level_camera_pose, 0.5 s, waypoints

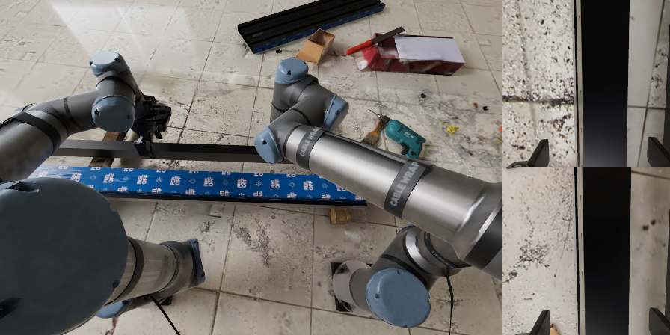R 93 652 349, -1 98 -18, -3 -18 -98, 87. L -338 644 362, -2 98 -17, -3 -17 -98, 88. Camera 774, 0 91 41, 100 0 0
R523663337499598482497482402087 L416661340498598483497483402088

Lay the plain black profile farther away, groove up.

R523663344497554416499416446087 L416661347497554416500416446088
